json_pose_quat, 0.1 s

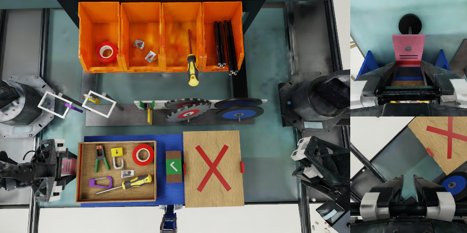R -209 -285 241, -20 17 -96, 66 76 0, 20. L -192 276 75, -1 -32 -95, 100 0 -1, 43. Camera -147 -6 682, 16 -2 -99, -2 -100 2
{"right": {"position": [-0.209, -0.285, 0.241], "rotation": [0.124, -0.347, -0.928, -0.047], "gripper": 0.020}, "left": {"position": [-0.192, 0.276, 0.075], "rotation": [0.110, 0.698, 0.698, -0.119], "gripper": 0.043}}

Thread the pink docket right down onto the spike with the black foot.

{"right": {"rotation": [0.125, -0.347, -0.928, -0.047]}, "left": {"position": [-0.189, 0.276, 0.070], "rotation": [0.111, 0.693, 0.704, -0.110], "gripper": 0.000}}
